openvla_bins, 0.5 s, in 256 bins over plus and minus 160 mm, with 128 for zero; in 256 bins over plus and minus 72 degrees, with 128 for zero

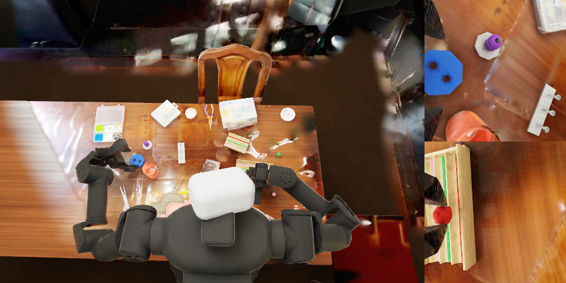R 204 161 1310, 1 11 99, -99 -17 3, 25. L -397 87 1349, 43 5 90, 52 80 -30, 88. Camera 1345, -1 -35 -94

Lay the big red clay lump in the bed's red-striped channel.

130 127 129 129 129 125 49 128 128 128 128 128 128 244
